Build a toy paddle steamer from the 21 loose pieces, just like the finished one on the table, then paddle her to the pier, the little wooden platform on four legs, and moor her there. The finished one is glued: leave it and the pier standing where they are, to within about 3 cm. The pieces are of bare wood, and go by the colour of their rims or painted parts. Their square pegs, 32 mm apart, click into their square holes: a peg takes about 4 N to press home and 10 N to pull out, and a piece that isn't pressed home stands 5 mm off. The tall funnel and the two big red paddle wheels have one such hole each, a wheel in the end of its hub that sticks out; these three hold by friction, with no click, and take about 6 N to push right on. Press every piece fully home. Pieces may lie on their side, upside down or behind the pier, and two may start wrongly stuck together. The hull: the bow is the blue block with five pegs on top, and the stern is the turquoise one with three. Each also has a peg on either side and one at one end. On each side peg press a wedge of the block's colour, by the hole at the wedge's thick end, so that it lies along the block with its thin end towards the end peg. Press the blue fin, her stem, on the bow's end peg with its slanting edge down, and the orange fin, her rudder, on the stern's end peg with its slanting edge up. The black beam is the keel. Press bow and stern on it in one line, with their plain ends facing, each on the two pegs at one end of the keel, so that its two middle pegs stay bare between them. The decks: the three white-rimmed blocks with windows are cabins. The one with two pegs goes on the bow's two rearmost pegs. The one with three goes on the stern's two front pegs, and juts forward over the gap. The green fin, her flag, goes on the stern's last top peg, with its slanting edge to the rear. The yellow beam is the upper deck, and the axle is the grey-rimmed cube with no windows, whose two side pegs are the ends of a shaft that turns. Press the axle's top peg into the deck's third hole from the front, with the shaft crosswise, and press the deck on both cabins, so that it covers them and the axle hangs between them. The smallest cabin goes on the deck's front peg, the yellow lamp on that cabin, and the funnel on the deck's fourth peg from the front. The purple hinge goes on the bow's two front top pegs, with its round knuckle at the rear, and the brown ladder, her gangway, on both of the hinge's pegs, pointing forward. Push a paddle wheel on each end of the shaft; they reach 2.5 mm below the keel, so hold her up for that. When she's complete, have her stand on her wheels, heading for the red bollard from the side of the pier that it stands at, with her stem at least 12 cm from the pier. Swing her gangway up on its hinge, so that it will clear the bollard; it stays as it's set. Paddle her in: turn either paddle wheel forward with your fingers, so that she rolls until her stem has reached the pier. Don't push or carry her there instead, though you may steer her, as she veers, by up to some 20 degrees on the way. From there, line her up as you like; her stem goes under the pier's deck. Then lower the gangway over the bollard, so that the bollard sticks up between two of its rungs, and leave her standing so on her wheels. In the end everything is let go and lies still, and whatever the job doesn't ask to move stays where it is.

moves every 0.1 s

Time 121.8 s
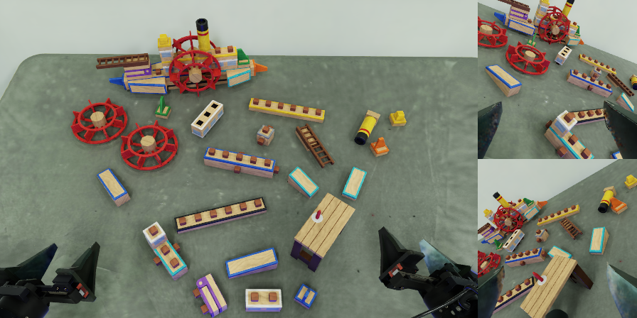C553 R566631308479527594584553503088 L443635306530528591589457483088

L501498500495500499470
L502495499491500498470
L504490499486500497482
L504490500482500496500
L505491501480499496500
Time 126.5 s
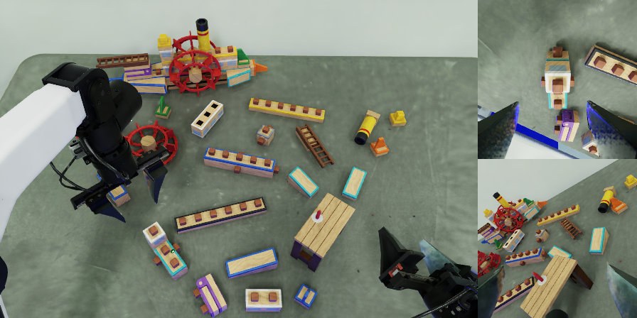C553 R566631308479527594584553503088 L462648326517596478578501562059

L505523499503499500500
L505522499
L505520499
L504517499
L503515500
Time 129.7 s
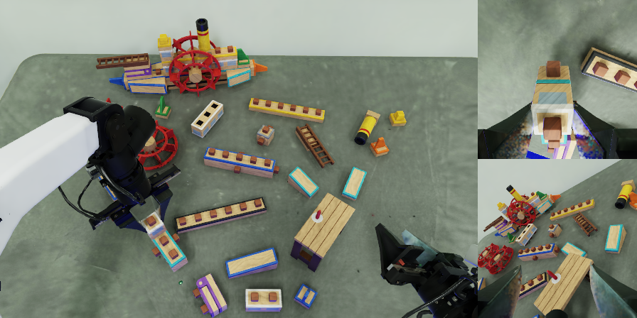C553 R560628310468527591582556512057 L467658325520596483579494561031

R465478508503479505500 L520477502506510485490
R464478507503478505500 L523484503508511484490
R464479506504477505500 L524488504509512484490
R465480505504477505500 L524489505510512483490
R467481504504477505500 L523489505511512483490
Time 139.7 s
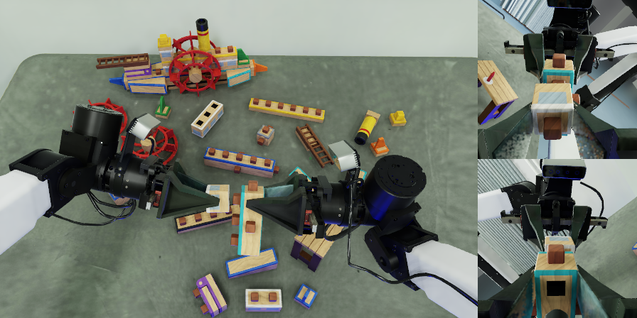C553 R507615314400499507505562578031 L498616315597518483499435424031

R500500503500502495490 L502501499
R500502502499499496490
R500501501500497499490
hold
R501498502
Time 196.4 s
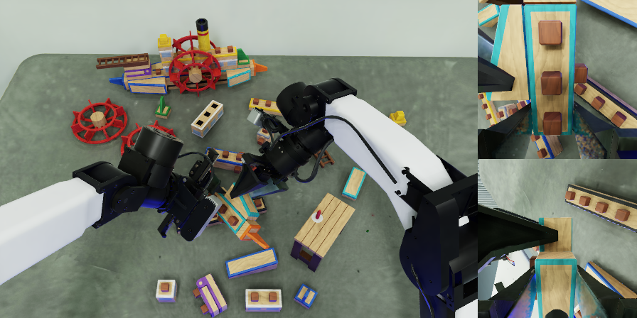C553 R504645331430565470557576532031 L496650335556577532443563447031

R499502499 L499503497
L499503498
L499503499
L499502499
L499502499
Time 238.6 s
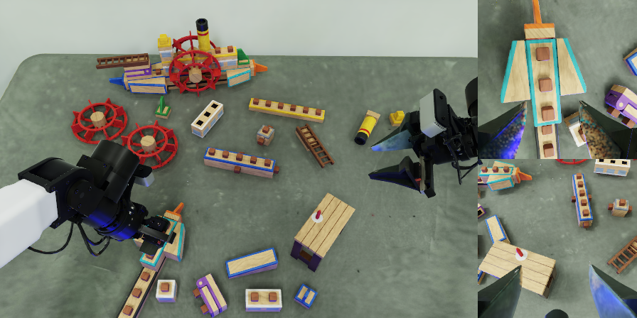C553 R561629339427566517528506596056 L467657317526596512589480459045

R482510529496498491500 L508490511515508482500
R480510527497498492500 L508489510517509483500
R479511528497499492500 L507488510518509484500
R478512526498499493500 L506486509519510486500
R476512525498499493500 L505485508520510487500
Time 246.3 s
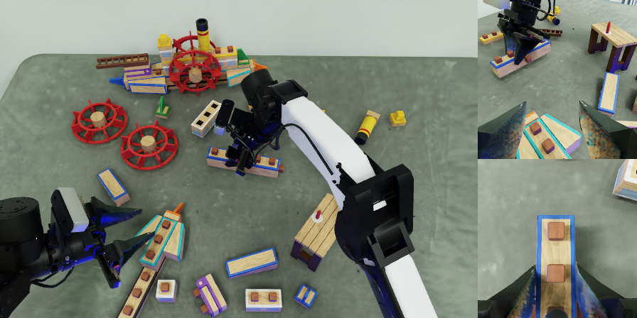C553 R500667370453588508522502598031 L468642319578538550554499416045

R502468476503485500490
R501485470502479500490
R499497468501477500490
R498498470502477501490
R497498475503480503490
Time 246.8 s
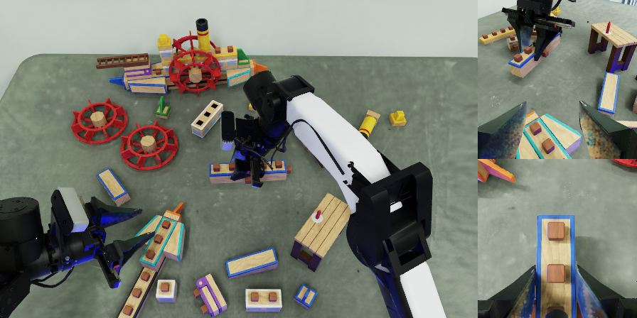C553 R502664356453588494493503600031 L468642319578538550554499416045

R497498478503482503490
R497501484503486503490
R497503488502488503490
R496499494502493503490
R496500497502496503490
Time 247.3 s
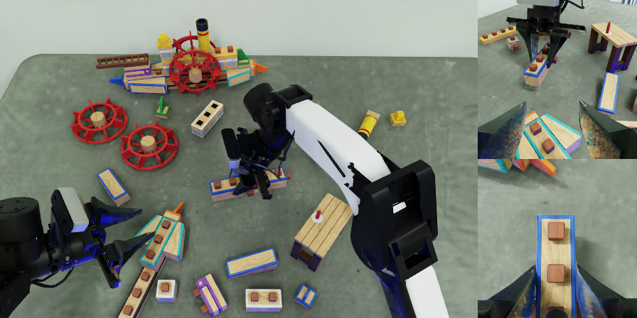C553 R502667350453587486476502597031 L468642319578538550554499416045

R496503498502497502490
R496501500502498502490
R496500500502498502490
R496502500502499502490
R496501500502499502490
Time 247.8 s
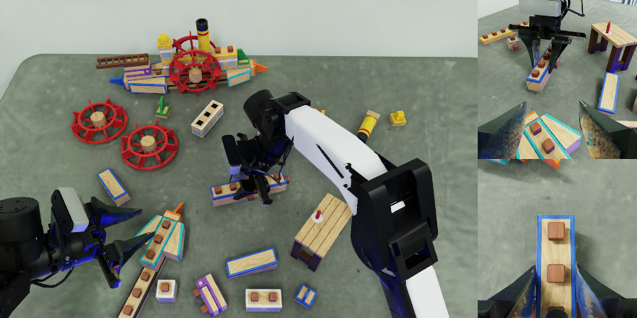C553 R502671350454587486475502597031 L468642319578538550554499416045

R496500500502499502490
R496500500502499502490
R496498500
R496495501502499502490
R496494501
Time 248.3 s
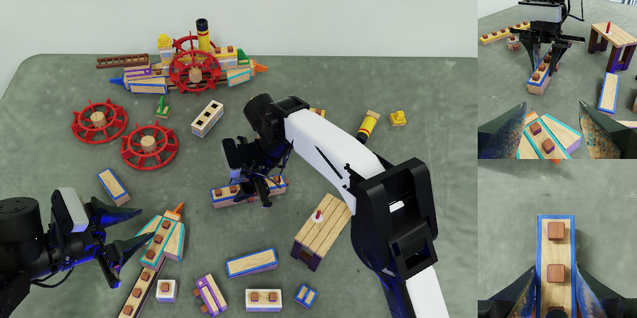C553 R502673349453587486475502597031 L468642319578538550554499416045

R496494500
R496494500
R496494500
R497495500
R498497500
hold
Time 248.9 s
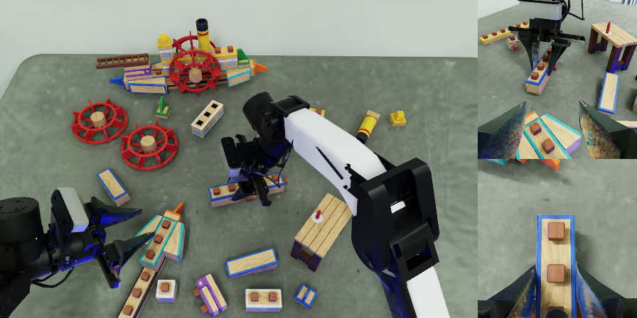C553 R501671350452587487474500597031 L468642319578538550554499416045

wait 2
R500502500
R500505500
R500505500
R500506501
R500507501
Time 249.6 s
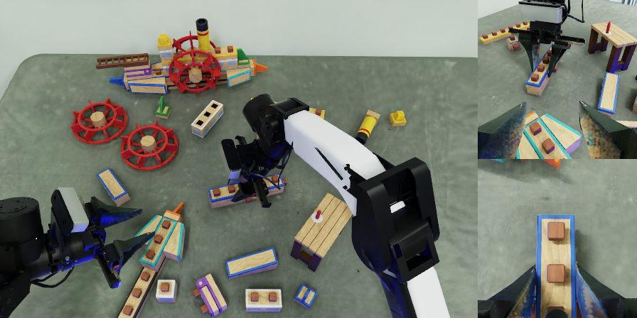C553 R501673350452587487474500597031 L468642319578538550554499416045

R500506500
R500505500
R500504500
R500503500
R500503500
R501504500
R500503500
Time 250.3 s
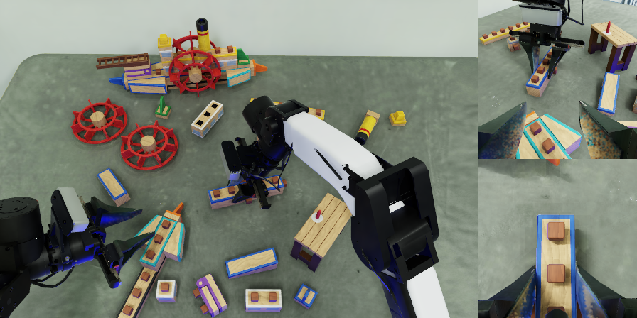C553 R501674350452587487474500597031 L468642319578538550554499416045

hold
hold
hold
R500500500500500501515
R500500500500500501515
R501500500500500500513
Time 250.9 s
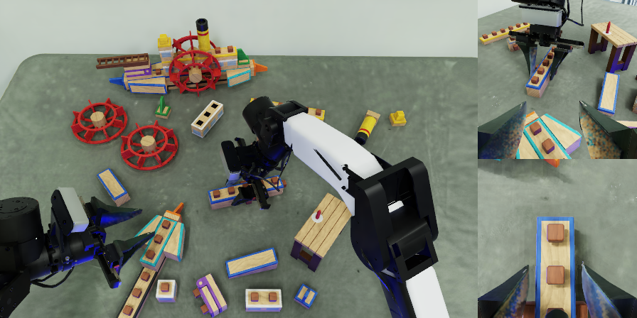C553 R501674350451586487474500597044 L468642319578538550554499416045

R502500500
R502500500
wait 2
R507491502
R511481504
R514474506
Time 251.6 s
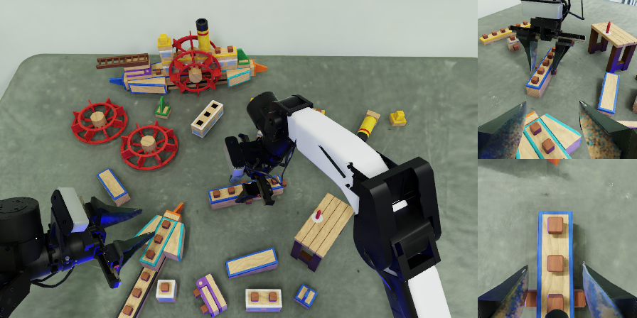C553 R503670351452587487474500597045 L468642319578538550554499416045

R513473505
R510476501500500497500
R507478499500500494500
R503481496501500490512
R499486493501500487512
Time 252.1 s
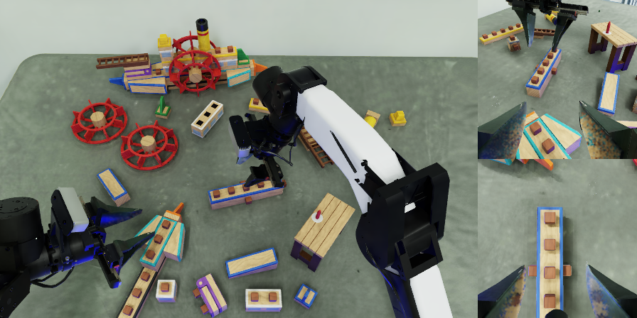C553 R507658352458590490474498597053 L468642319578538550554499416045

R495493490502500485506
R495496490502501484500
R496503494502501489500
R498509497500501493500
R499509501500502497500
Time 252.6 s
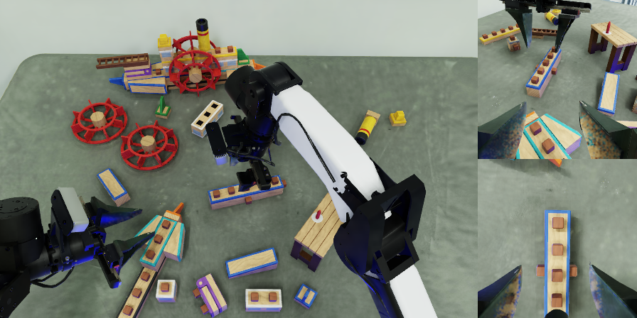C553 R504658350474596493473500596057 L468642319578538550554499416045

R498507501
R496507501
R496505501
R497506500
R497507500
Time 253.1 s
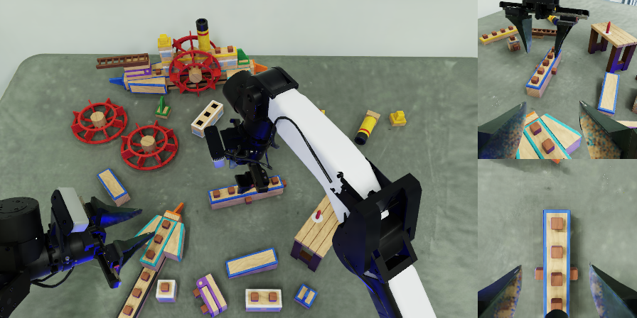C553 R504660350475596493474500597057 L468642319578538550554499416045

R497505501
R497503501
R498502500
R498502500
R498501500
R498501500
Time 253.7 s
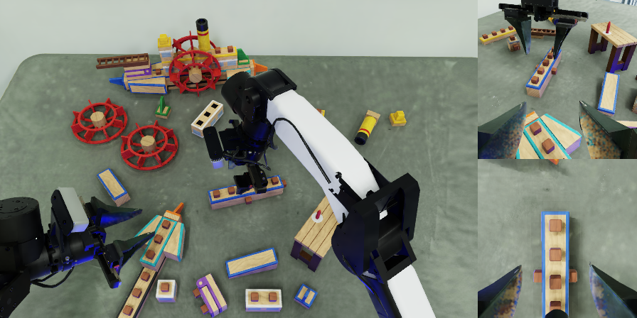C553 R503661350475596493474500597057 L468642319578538550554499416045

hold
hold
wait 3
R499505500
R498509499
R497511499
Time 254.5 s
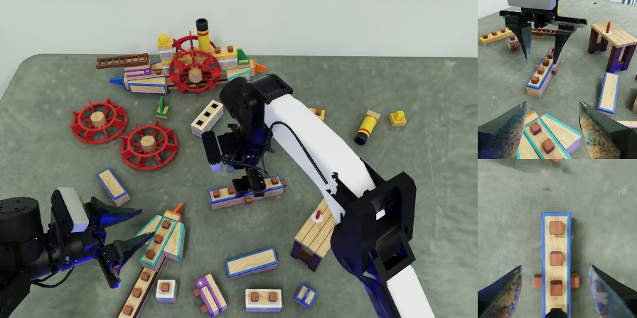C553 R502664350475597493474501597057 L468642319578538550554499416045

R496509499
R496510499
R496512499
R497506500
R497505501
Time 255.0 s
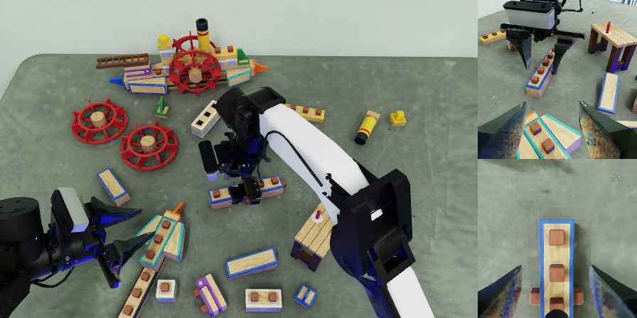C553 R501669349475597493474500597057 L468642319578538550554499416045

R498506500
R498506499
R498505499
R498506499
R499506499
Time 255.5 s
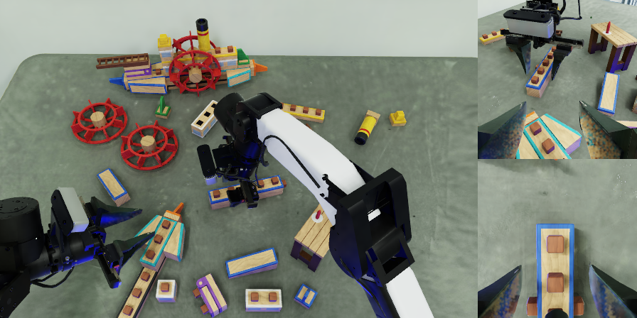C553 R500672349475597494474500597057 L468642319578538550554499416045

R499506499
R499507499
R499505499
hold
hold
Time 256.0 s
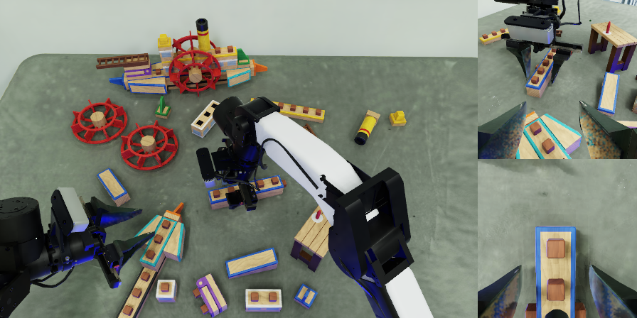C553 R499674349475597494474500597057 L468642319578538550554499416045

hold
hold
R500500499500500500460
R500500500500500500460
R501500500499500500460
R501500500500500500469
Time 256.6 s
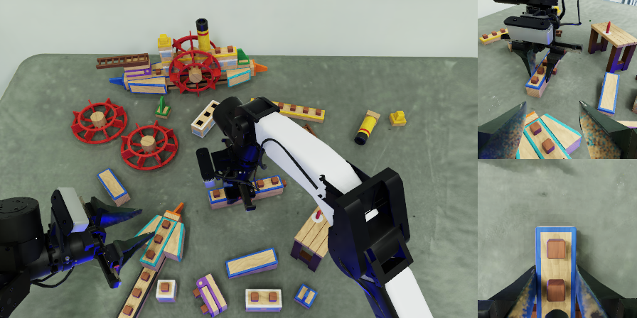C553 R499674349475597494474500597031 L468642319578538550554499416045

R500500500500500500469
R501500500500500500469
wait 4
R503487497 L507499505496501503512
R505475495 L514499509493502505512
R508463493 L518500510491503508507
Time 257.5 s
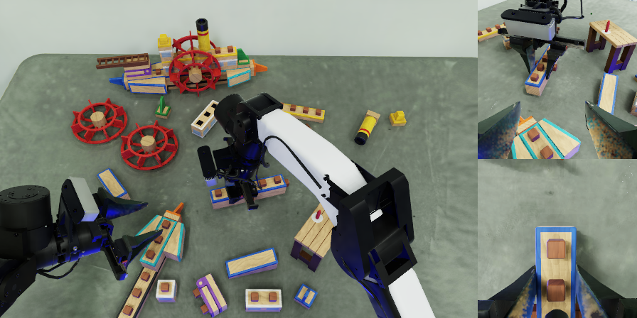C553 R500672348475597493475501597031 L470641320578542547552497415056

R509458494 L520502509490503510500
R510462494500501501490 L519502508490503510500
R513464494499501502490 L519504505491503510500
R516464493499502503490 L520505503491503511500
R516464494499502503490 L520505503492503511500
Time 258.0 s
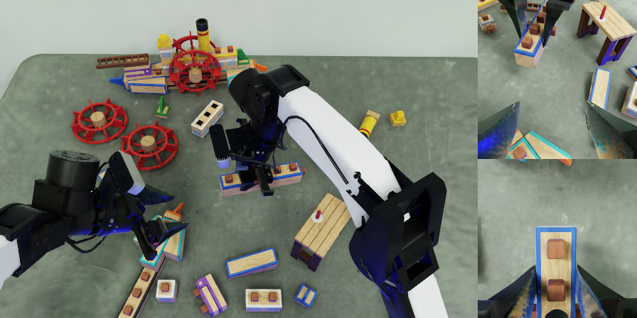C553 R507653346473596493478500597031 L482642324572561533547492412057

R519466494498502505490 L522505501492504513500
R522469493497502506490 L524506498491505515500
R517477495498501505490 L517505497494504512500
R518481496497502507490 L517507495494505513500
R522482494496503509490 L523507493494506516500
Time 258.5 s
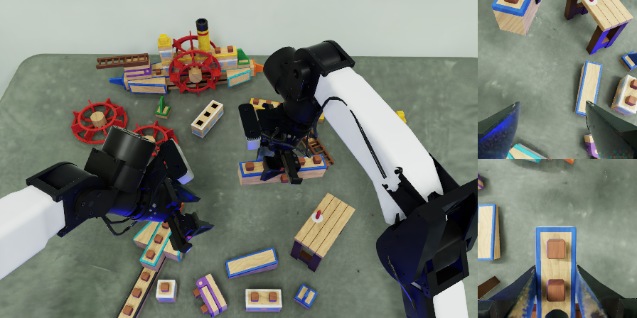C553 R515643344467594491481502598031 L491643323562576522542491410057

R530480495496505512490 L526508489494508518500
R531480496496505514490 L522509487495508518500
R529483496497505517490 L518509487496508517500
R529485495498505518490 L516509487497507516500
R527484494500506518490 L513508488498507514500
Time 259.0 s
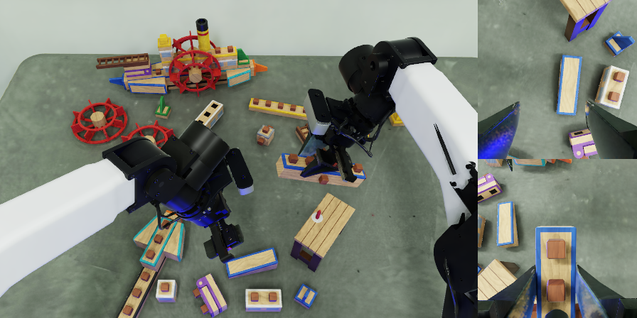C553 R534636342445583490494507600031 L504646317541591508530495405057

R525485494501506518490 L511508488499506513500
R521486494502506517490 L509507490499505511500
R519487495503506516490 L508507491499505510500
R515487495503505515490 L506509494500504508500
R514487495504505513490 L505510494500503507500
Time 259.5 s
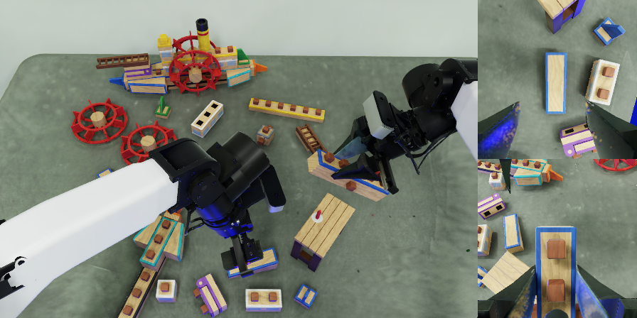C553 R545633338427568499504506600031 L508648313528596505523498403057

R511489494504504512490 L504510497500502504500
R510489495504504511490 L502510500
R505491498504502507490 L501507501
R504491498504502506490 L501508501
R503491497504502507490 L501508501
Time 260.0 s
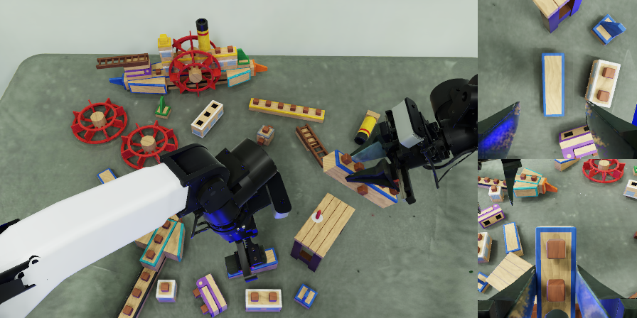C553 R550631336420560506510504599031 L509651312526596505521499402057

R503492497503502506490 L501508501
R503492498503501505490 L500506500
R503492498503502506490 L500504500
R503492498502502505490 L500503500
R502492498503502505490 L500503500
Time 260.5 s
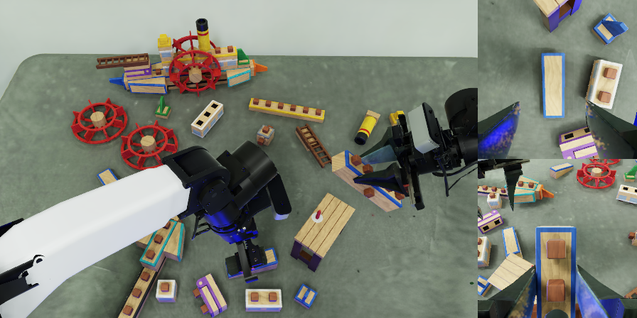C553 R553630335417556510514502599031 L510652312526596505521499402057

R502492497503502505490 L500503500
R501492498503501504490 L500502500
R499493499503500503490
R498494500502499503490
R498494500
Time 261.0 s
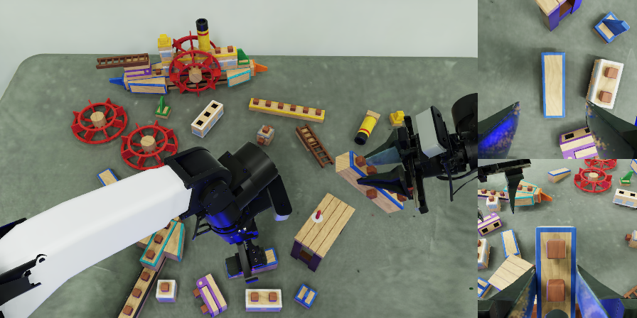C553 R554629335416553512515501599031 L510653312525597505521499402057

R498494500
R498494500
R498495500
R499497500
R499498500
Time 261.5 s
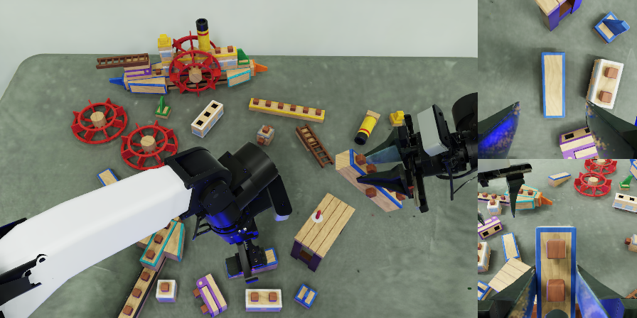C553 R553628335415552512515501599031 L510653312525597505521499402057

hold
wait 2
L503510501
L506520501
L507527501
L507526502
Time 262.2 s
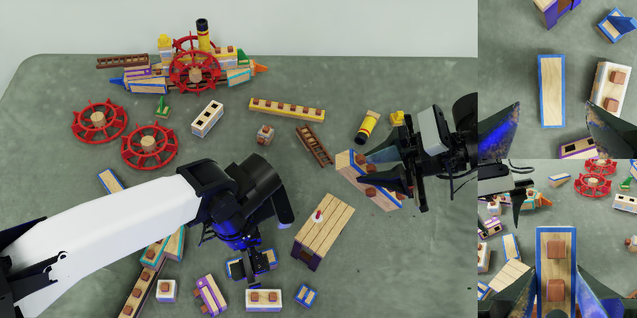C553 R553628335415551512514500599031 L511659312525597504521499402057

L507523503
L507521503
L507519502
L506517502
L503510502
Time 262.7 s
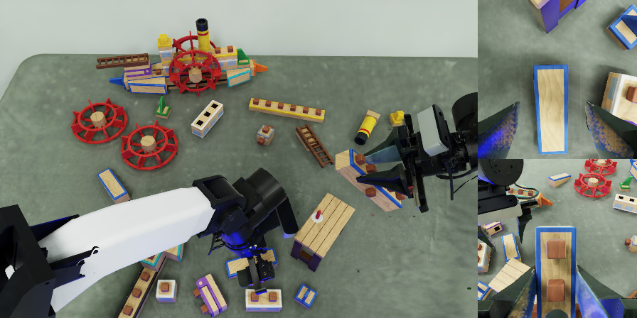C553 R553628335415551512514500599031 L514669313525597504520499402057

L502508501
L502508501
L502509501
L502508501
L502507500
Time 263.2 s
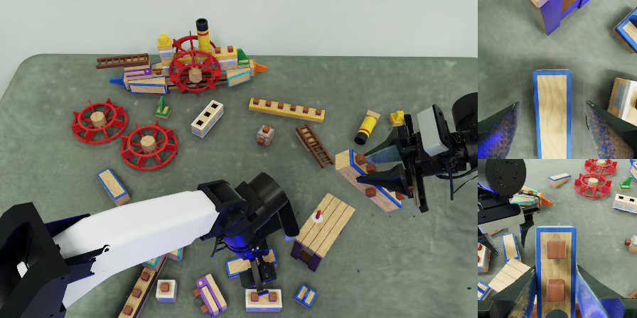C553 R553628335415551512514500599031 L515673313525597505521499402057

L501507500
L501507500
L502508501
L501506500
L500503500
